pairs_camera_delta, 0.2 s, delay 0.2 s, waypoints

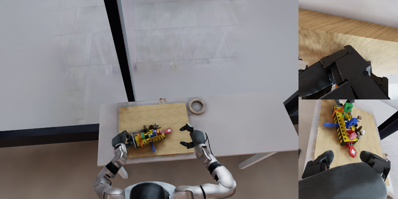R 174 193 1062, -74 6 67, -3 -100 7, 54, tips -14 43 129, -15 106 126, -47 34 57. L -109 239 1162, 68 15 71, -31 -83 47, 15, tips 23 67 119, 27 89 124, 51 33 44. Camera 1173, -2 -49 -87

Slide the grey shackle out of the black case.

R: position x=-1 y=+0 z=+1 rotation rx=+0.1 ry=-0.2 rz=+0.0 grip=+5 thumb thumb_x=+0 thumb_y=+1 thumb_z=+0 index index_x=+0 index_y=-1 index_z=+0 | L: position x=-2 y=+1 z=+0 rotation rx=-0.6 ry=-0.1 rz=-0.2 grip=-15
